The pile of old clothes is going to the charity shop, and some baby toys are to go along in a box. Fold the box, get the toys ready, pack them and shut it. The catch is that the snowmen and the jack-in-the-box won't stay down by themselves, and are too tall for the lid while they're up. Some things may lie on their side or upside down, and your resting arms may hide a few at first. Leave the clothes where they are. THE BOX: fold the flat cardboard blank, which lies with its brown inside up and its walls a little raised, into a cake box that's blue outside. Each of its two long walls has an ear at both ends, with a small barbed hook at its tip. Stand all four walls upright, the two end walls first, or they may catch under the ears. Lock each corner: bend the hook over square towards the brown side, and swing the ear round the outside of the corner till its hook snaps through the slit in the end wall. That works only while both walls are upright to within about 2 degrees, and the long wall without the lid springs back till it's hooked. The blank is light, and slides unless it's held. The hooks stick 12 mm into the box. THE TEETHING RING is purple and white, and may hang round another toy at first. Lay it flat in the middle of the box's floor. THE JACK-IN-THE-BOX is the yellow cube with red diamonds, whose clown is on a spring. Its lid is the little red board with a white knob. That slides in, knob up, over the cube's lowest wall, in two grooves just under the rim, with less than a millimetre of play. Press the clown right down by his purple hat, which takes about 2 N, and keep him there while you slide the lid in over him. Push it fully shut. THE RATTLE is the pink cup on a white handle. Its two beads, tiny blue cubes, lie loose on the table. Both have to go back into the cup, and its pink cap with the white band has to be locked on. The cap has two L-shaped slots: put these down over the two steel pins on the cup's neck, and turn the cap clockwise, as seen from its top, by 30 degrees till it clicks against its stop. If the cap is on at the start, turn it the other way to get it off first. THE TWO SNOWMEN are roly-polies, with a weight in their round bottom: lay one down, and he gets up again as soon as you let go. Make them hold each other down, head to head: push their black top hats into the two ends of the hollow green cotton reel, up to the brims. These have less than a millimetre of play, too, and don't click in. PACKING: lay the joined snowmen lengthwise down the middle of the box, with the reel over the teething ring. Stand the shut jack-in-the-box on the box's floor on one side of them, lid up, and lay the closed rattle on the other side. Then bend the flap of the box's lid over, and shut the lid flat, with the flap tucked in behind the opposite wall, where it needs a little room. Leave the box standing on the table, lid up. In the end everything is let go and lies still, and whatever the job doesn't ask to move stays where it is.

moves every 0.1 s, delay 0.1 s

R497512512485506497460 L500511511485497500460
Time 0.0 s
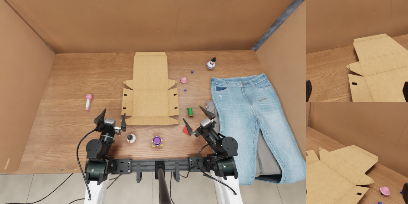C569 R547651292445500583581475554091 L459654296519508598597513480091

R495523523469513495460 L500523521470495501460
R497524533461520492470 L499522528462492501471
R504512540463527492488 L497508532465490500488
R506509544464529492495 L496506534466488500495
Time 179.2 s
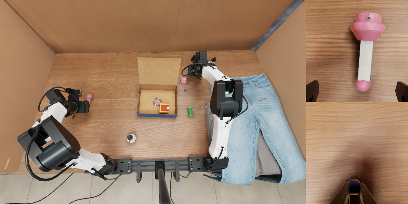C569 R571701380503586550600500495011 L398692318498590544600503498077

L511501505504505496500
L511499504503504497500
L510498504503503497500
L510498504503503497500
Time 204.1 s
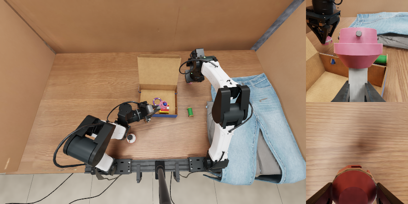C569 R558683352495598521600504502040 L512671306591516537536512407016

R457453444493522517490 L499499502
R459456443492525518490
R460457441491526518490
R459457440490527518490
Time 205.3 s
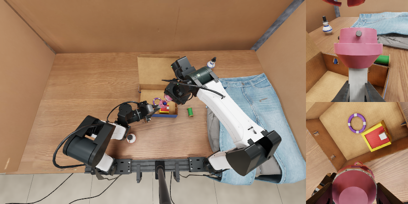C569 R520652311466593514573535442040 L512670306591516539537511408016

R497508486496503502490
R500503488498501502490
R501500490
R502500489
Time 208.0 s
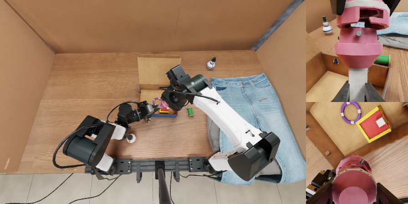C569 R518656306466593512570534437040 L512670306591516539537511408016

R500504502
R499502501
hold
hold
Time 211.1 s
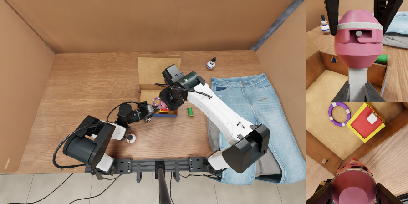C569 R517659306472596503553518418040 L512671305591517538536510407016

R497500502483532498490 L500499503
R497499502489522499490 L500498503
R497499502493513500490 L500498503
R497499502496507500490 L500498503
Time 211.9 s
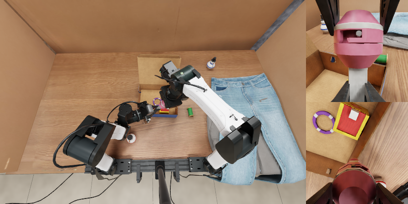C569 R517659306475597496534505406040 L512671305591517537536509407015

R498499501498505501490 L500499502
R498499501498505501490 L500498502
R498499501498504501490 L500498502
R498499501499504501490 L500498502
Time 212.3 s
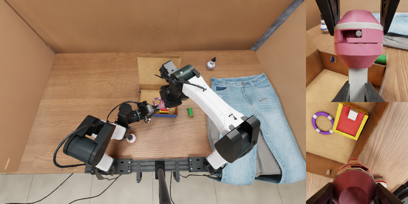C569 R517659306476597496532504405040 L512671305591517537536508407015

R498499500499503501490 L500499502
R498499500499503501490 L500498502
R498499501 L500499502
L500499502
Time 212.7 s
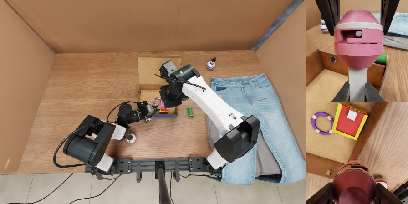C569 R517659306476597496531503405040 L512671305591517537536508407016

R498499500 L500499502
R498499500 L500499502
R498499500500502501519 L500499502
R498499500500501501519 L500499502
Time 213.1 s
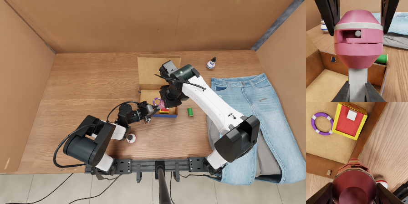C569 R517659306475597495526502404046 L512670306591515539537514408016

R500499501502497500512 L500504498496500500490
R504496502505492499500 L498514490489501500490
R505495502506491499500 L497514490488501500490
R505495502506491499500 L498512490489501500490
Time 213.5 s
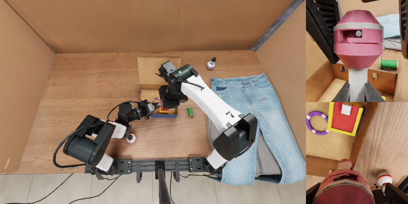C569 R516661306473596493522499402058 L512668308591513540538518409015

R511483504506492498500 L498509491492501499490
R516470506506493498500 L498504494495501499490
R528478524513491490500 L499501496
R542495541520489482500 L500500498
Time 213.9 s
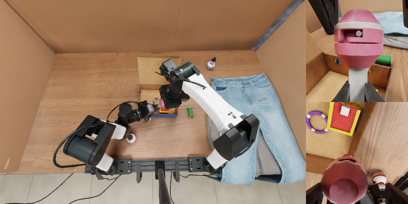C569 R518655307475597494527501404058 L512670307590516540538512408015

R555513550523486474500 L497509516502502514490
R560521555524485470500 L493518536504503529490
R565527553522485466500 L492508556516506537490
R568530548520485464500 L490499569527509540490
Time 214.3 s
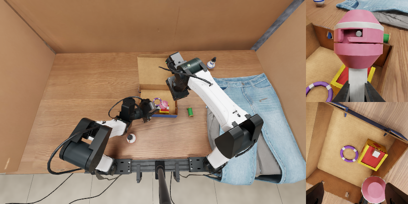C569 R532659324496598520538520410058 L510681311584544531532504405015

R569530547519486462500 L488503573529510543490
R571527545518486461500 L485515574526509547490
R571524543517487461500 L484527565520507545490
R571523541515487460500 L484530558517507541490
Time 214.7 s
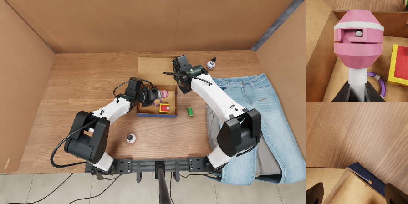C569 R549667343519586547553531421058 L507682331562571534516531406015

R570523538514488459500 L489530539513506528490
R569526536511489459500 L494531524510504517490
R569533532508490458500 L496532513506503509490
R567537530506490458500 L499533507503502506490
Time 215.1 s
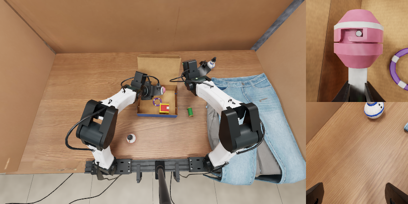C569 R568671361537558573569536437058 L505689340548577541505544410015

R564539528504491458500 L499534501499502505490
R561541528502491458500 L498534497498502505490
R555542528500492461500 L499527497498502504490
R549542528499492464500 L499520497498502503490
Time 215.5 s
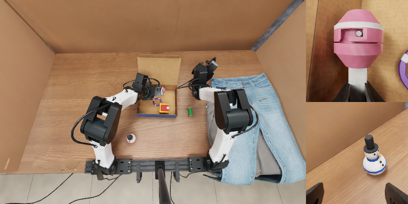C569 R588677375549524584581522446058 L504695341547578541504545411015

R531531524495492474500 L500516497499502503490
R516515522494493483500 L500515497499502503490
R503499516497495490500 L500516497499502503490
R499496511499496494500 L500515497499502503490
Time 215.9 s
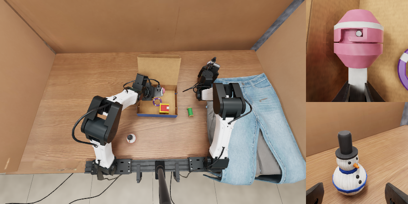C569 R597685381549517586586505450058 L504696341547578541504545411015

R500503505498498495500 L500513497498502503490
R500505503498499496500 L499508498
R501505503498499497500 L500503500
R501504503498499497500
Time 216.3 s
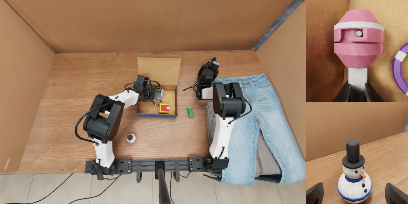C569 R597685381548517586587503451058 L504699340546580540501544410015

R501503502
R501502501
L501498502
L501498502
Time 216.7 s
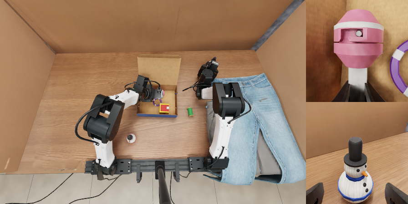C569 R597686382547517586588500452058 L504700340545580539501543410015

L501497502
L501498502
L501497502
L501498502
L501498502
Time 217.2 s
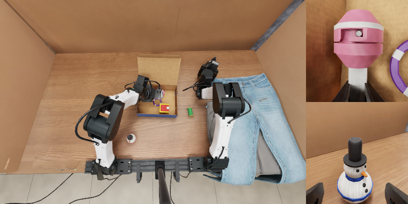C569 R597686382548517586588500452058 L504699340545580539501543410015

L501498502
L500498502
L500499501
hold
hold
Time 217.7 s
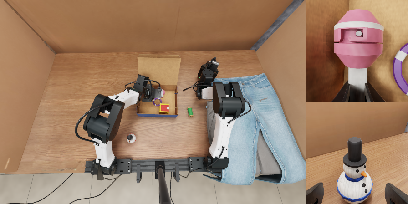C569 R597686382548517586588500452058 L504699340545580539501544410015

L500500500500500500514
L500500500500500500512
L500500500500500500508
hold
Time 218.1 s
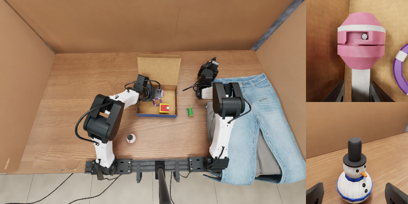C569 R597686382548517586588500452058 L504699340545580539501544410027

hold
hold
R504500500500488500500 L499484495
R507500501500476499500 L499468491
R509504499499466498500 L508449488498493498500
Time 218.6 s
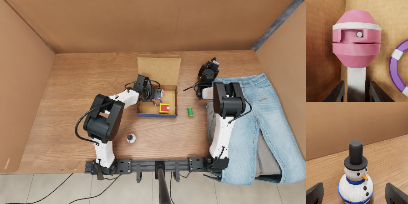C569 R600684383541515590591502458058 L503700337544583535500539408027

R503508498497459498500 L519432489498486495500
R490507504497462498500 L534432488492471492500
R481507508498468498500 L540442484485459491500
R479507517499478499500 L542460482480450491500
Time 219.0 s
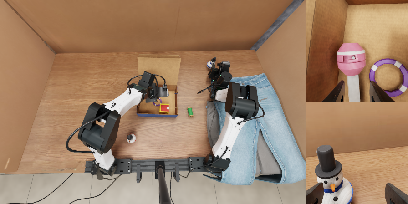C569 R607686383513516598599501486058 L514683330539586532516528405027

R479506522499485499500 L541471482478445491500
R485505520499491499500 L539482484477442490500
R489503516500495499500 L539495483475441491500
R490502510500497499500 L538506480473441492500
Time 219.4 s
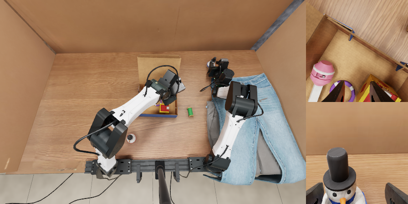C569 R605687390503516599600501497058 L530675321530592526560503420027

R490503505 L541507480474441492500
R490503502498497500500 L543510480474442492500
R491503502 L544514479474442492500
R491502502 L543528478474445492500
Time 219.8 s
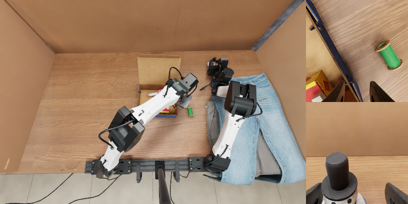C569 R604688391502517599600501498058 L545678313523596514591484463027

R492500502 L542539477473447492500
R494501501 L528537483480462494500
R498501500 L516528490488476497500
L507512498494486498500
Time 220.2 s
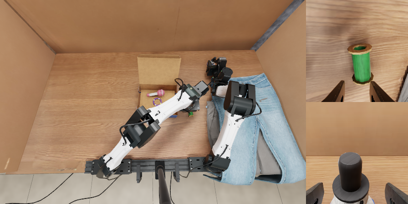C569 R602688391500517599600500500058 L555689308524597504597476505027

L502505500497492499500
L502503500498495499500
L501503500499497499500
L501503500
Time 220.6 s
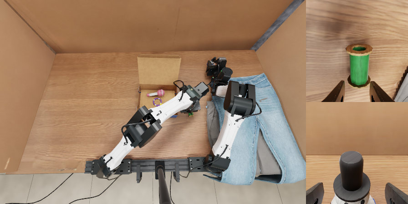C569 R602688391500517599600500500058 L556690308525597504596475511027

L500503500
L499504499
L499504499
L498504499
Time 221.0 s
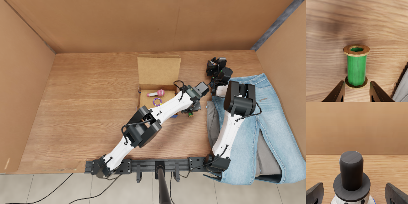C569 R602688391500517599600501500058 L556690308526596504596474512027

L498504499
L498504499
L498504499
L498504499
L498503499
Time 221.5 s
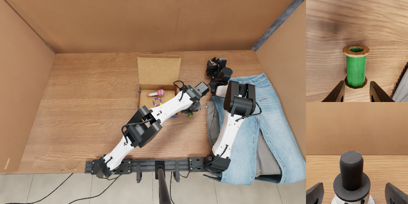C569 R602688391500517599600501500058 L556690308526597504596474512027

L498502499
L499500500
hold
hold
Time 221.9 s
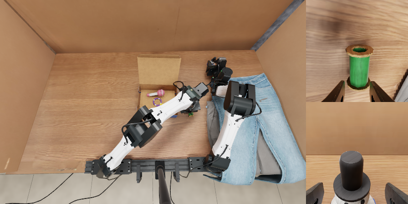C569 R602688391500517599600501500058 L556691307525597504596475512027

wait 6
R500500500500500500461 L501498500500500500519
R500500500500500500461 L501498500500500500519
R500500500500500500482 L501498500500500500509
R500500500500501500490 L501498501
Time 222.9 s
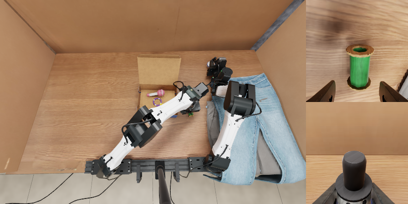C569 R602688391500517599600501500030 L556691307525597503596475513045

R500500500501501500490 L501498501
R501500500500501500490 L502498501
L504506501
L506512501
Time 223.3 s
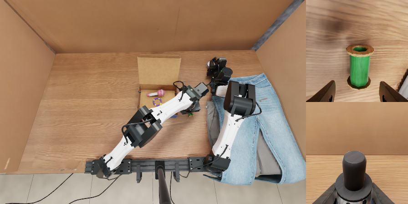C569 R602688391500517599600501500030 L556691307525597504596475512045

L506515500
L506514500
L507511499
L507509499
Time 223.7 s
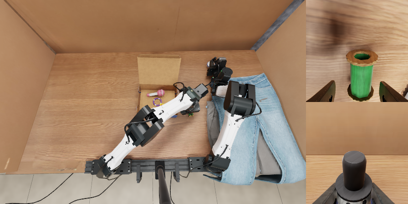C569 R602688391500517599600501500030 L557695308524597503596476512045

L507509499
L506509499
L506509499
L507508500
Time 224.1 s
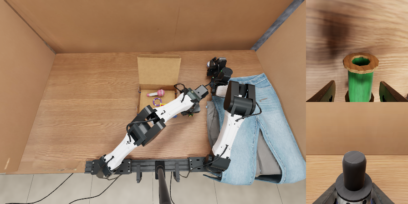C569 R602688391500517599600501500030 L558698308524597503596476512045

L506505499
L505503499
L504501500
L503501500
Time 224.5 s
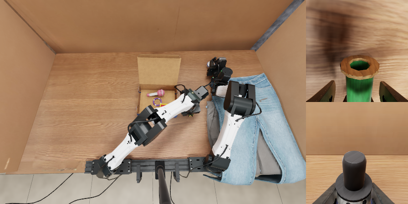C569 R602688391500517599600501500030 L558699307524597503596476512045

L503501500
L503501500
L502502499
L501502499
hold
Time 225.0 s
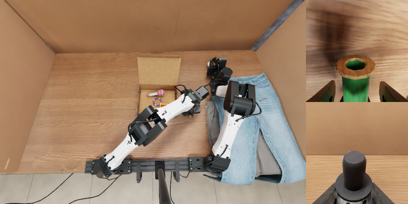C569 R602688391500517599600500500030 L559699307525597503596474512045

hold
hold
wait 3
L499501500499500500469
L499501499499500500469
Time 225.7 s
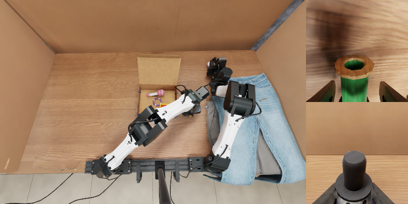C569 R602688391500517599600500500030 L559699307525597503596474512028

L499501500499500500485
L499501500500500500490
L499501500500500500490
L499501500500500500490
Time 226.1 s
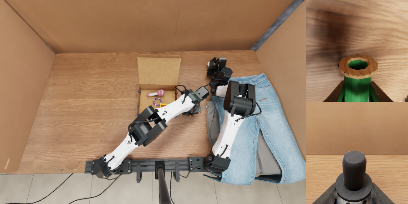C569 R602688391500517599600500500030 L560699307526597504596474512025

R500483499 L498485499
R500467498 L498468499
R493462480497498501490 L493452501509508501490
R485458462495496501490 L493439506521517499490
